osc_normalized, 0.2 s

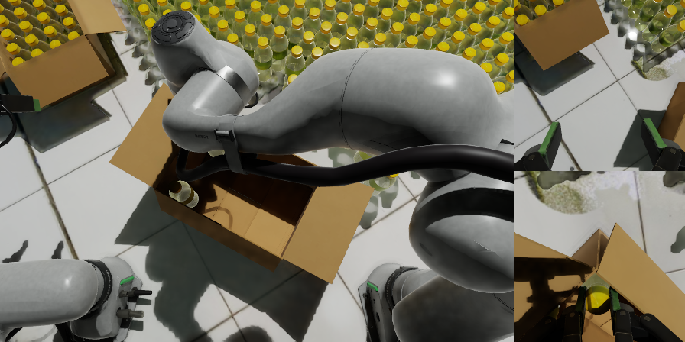R 384 101 188, -3 2 -100, 32 -95 -3, 30. L 343 445 370, 44 -2 -90, 3 -100 4, 90. Camera 57 -47 925, 28 3 -96, 2 -100 -3

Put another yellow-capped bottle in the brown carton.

[0.001, 0.000, -0.044, 0.006, -0.001, -0.001, 0.99, 0.000, 0.000, 0.000, 0.000, 0.000, 0.000, -0.99]
